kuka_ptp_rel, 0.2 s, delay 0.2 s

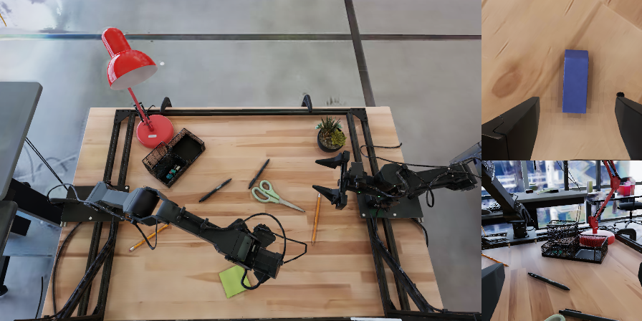R joints 9 1 1 2 23 3, 30 -220 192, 24 97 1, 97 -24 -7, 80. L joints -24 140 124 -63 -17 -56, -161 -36 53, 19 -28 -94, -83 -56 -1, 43. Camera -305 23 1026, 42 -2 -91, -2 -100 1

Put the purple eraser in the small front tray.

L: PTP_REL {A1 0.45, A2 1.30, A3 0.11, A4 1.29, A5 0.09, A6 1.12}
L: GRIP(44.0)
